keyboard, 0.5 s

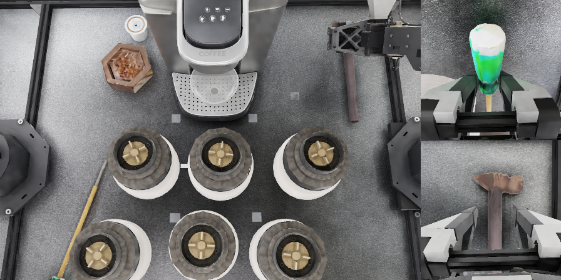R 300 755 452, -2 84 54, 100 0 3, 44. L -318 784 -78, 11 95 30, -97 3 26, 23. Camera 805, -2 96 27, 100 2 0

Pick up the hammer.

R> x1 L> a1 f1 x23
